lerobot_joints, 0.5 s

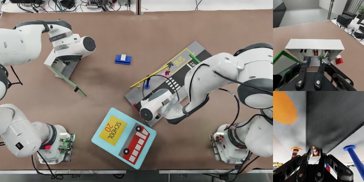R joints 44 29 27 -130 -65 118 -21, 266 -153 26, 55 -39 -74, 58 81 0, 37. L joints -46 5 20 -139 55 125 -137, 472 468 161, 25 66 -71, 93 -36 0, 35. Camera -80 21 1045, 34 1 -94, 0 -100 -1
{"right_j1.pos": 43.7, "right_j2.pos": 28.8, "right_j3.pos": 27.0, "right_j4.pos": -130.0, "right_j5.pos": -65.4, "right_j6.pos": 117.8, "right_j7.pos": -21.4, "right_grip.pos": 43, "left_j1.pos": -45.6, "left_j2.pos": 4.6, "left_j3.pos": 19.6, "left_j4.pos": -139.4, "left_j5.pos": 55.3, "left_j6.pos": 125.1, "left_j7.pos": -136.7, "left_grip.pos": 42}

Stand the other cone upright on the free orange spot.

{"right_j1.pos": 43.7, "right_j2.pos": 29.0, "right_j3.pos": 27.0, "right_j4.pos": -129.6, "right_j5.pos": -65.4, "right_j6.pos": 117.7, "right_j7.pos": -21.4, "right_grip.pos": 0, "left_j1.pos": -45.6, "left_j2.pos": 4.6, "left_j3.pos": 19.6, "left_j4.pos": -139.4, "left_j5.pos": 55.3, "left_j6.pos": 125.1, "left_j7.pos": -136.7, "left_grip.pos": 42}
